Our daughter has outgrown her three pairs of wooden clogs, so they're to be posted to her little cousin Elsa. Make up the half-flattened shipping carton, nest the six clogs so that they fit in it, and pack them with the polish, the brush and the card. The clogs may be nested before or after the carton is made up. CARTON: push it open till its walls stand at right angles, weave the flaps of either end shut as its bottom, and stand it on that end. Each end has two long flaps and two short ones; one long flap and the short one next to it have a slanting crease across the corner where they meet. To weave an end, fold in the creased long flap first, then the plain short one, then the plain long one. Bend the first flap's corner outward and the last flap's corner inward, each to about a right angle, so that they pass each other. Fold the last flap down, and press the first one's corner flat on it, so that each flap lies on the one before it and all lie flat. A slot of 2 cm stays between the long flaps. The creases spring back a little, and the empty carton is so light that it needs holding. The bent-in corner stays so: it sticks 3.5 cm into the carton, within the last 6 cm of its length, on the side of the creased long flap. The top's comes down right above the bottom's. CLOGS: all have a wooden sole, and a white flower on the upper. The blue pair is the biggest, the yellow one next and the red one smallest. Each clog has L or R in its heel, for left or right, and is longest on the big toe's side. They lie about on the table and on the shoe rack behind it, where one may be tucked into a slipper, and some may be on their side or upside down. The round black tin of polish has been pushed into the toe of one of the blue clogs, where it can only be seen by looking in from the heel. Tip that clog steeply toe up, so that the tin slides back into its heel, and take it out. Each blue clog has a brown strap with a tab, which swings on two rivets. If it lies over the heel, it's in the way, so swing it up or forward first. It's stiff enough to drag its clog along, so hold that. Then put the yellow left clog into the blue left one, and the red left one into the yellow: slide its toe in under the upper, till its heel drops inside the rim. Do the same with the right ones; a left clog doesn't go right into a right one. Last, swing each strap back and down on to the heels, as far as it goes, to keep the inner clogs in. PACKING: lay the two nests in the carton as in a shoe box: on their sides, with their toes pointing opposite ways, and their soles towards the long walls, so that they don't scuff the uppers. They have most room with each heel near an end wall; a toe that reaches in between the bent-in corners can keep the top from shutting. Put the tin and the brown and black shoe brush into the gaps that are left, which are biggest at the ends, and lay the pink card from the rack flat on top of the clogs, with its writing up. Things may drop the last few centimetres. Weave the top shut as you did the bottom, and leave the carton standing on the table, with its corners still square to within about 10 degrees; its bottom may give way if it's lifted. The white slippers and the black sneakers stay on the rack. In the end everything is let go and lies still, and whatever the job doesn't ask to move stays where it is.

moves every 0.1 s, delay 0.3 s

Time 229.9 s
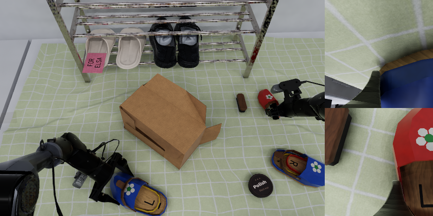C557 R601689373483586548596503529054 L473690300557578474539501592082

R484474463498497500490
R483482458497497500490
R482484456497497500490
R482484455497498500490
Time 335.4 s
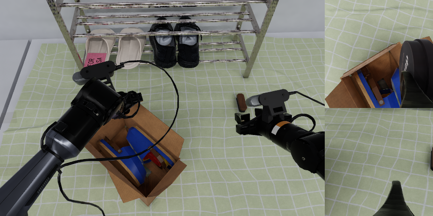C557 R558645342474563573596507528054 L470634339491587549595493529023

R506517525508504502500
R508520527509504502500
R509526531510505502500
R506518522508503501500
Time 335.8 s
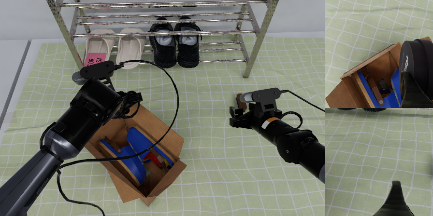C557 R558652352475558578597508525054 L470634339491587549595493529023

R511518519508504500500
R517520519510506500500
R521525520510508499500
R517519515508507499500
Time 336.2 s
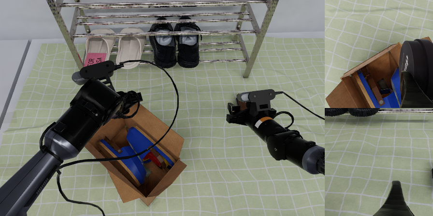C557 R560660360478551583597508521054 L470634339491587549595493529023

R517514510508506498500
R517511507507505498500
R517511505507505497500
R515510504506505498500
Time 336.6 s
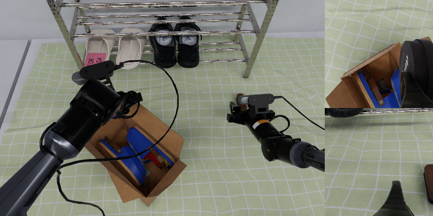C557 R565668367484545588599507514054 L470634339491587549595493529023

R513508503505504498500
R511505502504503498500
R509504501504502498500
R508504501503502498500
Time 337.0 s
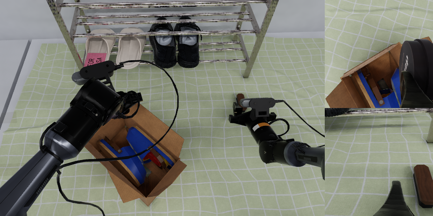C557 R569673369490540591599504509054 L470634339491587549595493529023

R509505501503502498500
R509505500503503498500
R507502500503502499500
R505499499
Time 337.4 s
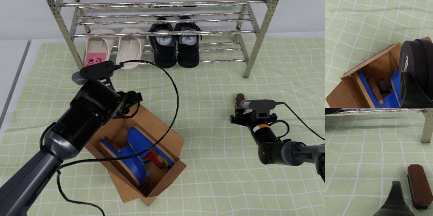C557 R571675370493538592600502507054 L470634339491587549595493529023

R503498498
R502498498
R502499498
R502499498
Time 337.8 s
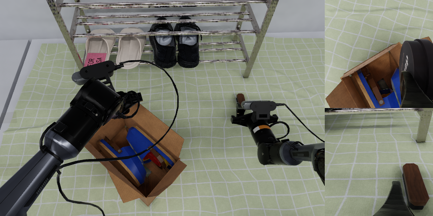C557 R573676371495537593600501505054 L470634339491587549595493529023

R502499498
R500499499
hold
hold
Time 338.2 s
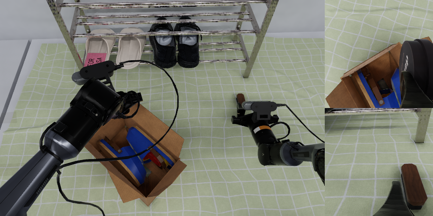C557 R573676370496536593600501504054 L470634339491587549595493529023

hold
L500515500495498500490
L499530499490496500490
L499537499488495500490
L500546498486495500490
L501549497485495499490
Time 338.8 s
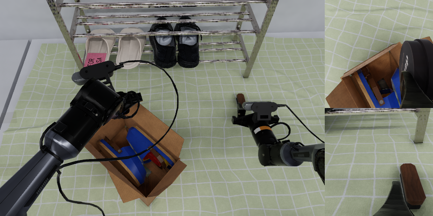C557 R574676370496536593600501504054 L470635339491587548595493530023

L501542498488495499490
L502541500491497499490
L502541501493498500490
L501542501493499501490
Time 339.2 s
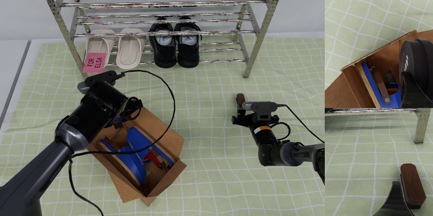C557 R574676370496536593600501504054 L469647338488593536593498536023

L501540501494499501490
L501531500495499500490
L500526501497499500490
L500523501
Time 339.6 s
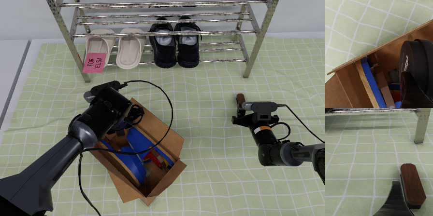C557 R574676370496536593600501504054 L469659338487595529593501538023

L500522501
L499518500
L499515501
L499514501
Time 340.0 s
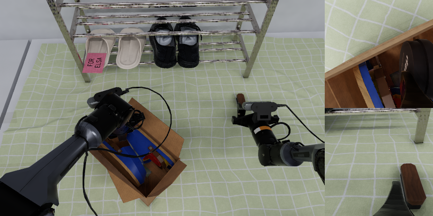C557 R574676370496536593600501504054 L469666338487595527592502538023

L498515501
L498515501
L498515501
L499513501
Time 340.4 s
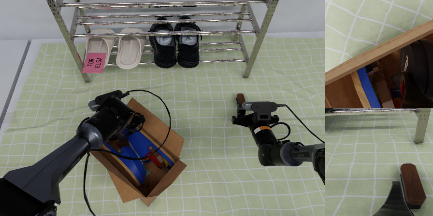C557 R574676370496536593600501504054 L469669338487595527592501538023

L499510500
L499508500
L499506499
L499506499
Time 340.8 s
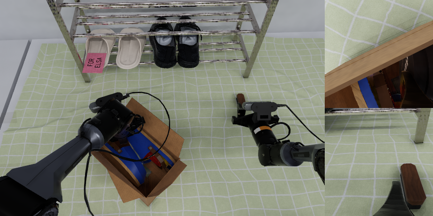C557 R574676370496536593600501504054 L469672338487595527592501538023

L499506499
L499505499
L499504500
L499502500
hold
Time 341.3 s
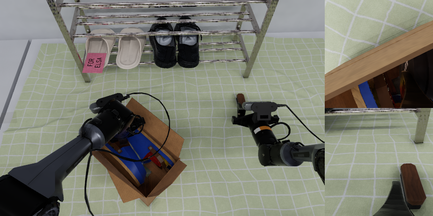C557 R574676370496536593600501504054 L469673338487596526592502538023

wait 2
L500500500500500500514
L500500500500500500509
L500500500500500500507
hold
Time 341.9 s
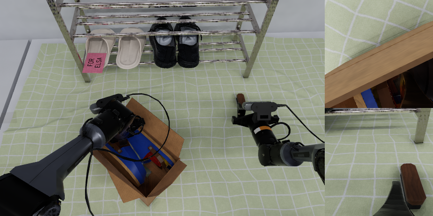C557 R574676370496536593600501504054 L468673338487596526592503539023

hold
hold
hold
hold
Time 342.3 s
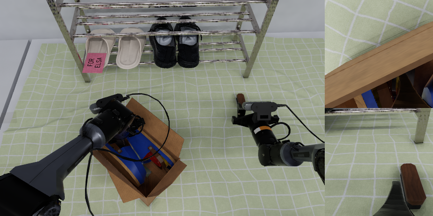C557 R574676370496536593600501504054 L468673338486596526592503539032

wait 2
R501514503 L501487499
R502527505 L502474499
R502532508500500499500 L502461498501500499500
R503530511 L502452497502500498500
R503520512 L503456496503501498500
R503513515 L503456495505501498500
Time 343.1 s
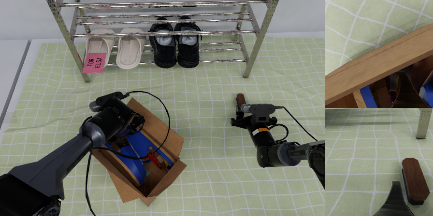C557 R573681370495537593600500505054 L468670339486596526592503539032

R503508516 L504458495506501498500
R503506516 L505459495506502497500
R503504511 L504470496504502498500
R503504506 L503474496505502498500
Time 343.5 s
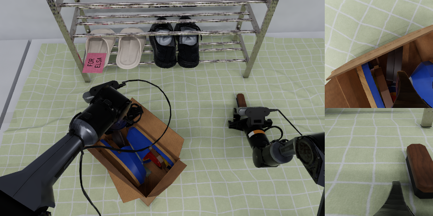C557 R573688373495537593600499506054 L468657339487595529591500541032

R504505503 L503477496505502498500
R504505502 L503477497505501498500
R503505502 L503478497505501498500
R502504502 L502480497505501499500
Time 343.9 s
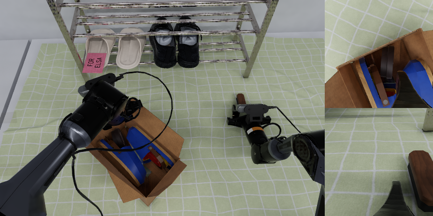C557 R573688376495535594600500505054 L469648338490593535592495540032

R502503501 L502482497504501499500
R501502500 L502483498504501499500
L502483498504501499500
L502483498504501499500
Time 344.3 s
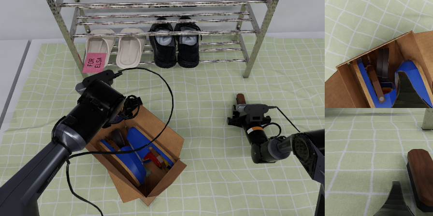C557 R573689377495535593600500505054 L470644338492592539592492539032

L501485498504500499500
L501489497
L501491497
R500500500500500500460 L501493497
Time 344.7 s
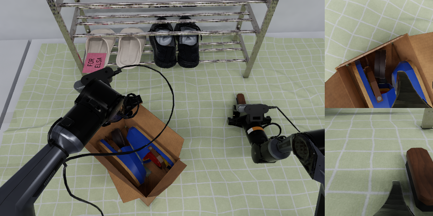C557 R574689377496536593600500505054 L470641338492591542592490538032

R500500500500500500460 L501494498
R500500500500500500461 L501494498
R500500500500500500477 L501495498
R500500500500500500477 L500496498
